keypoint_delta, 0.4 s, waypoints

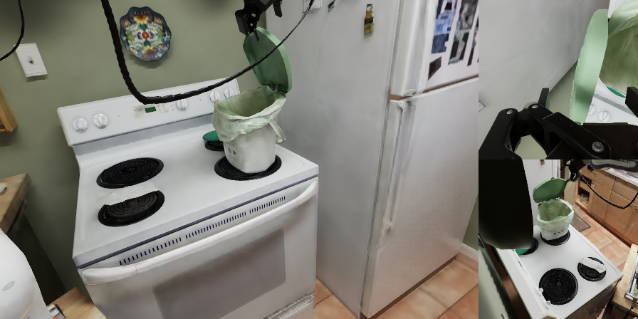R 80 -6 814, 26 71 65, -75 57 -33, 86. Camera 437, -4 43 90, 99 10 0

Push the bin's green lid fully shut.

R512531528500499501501499501
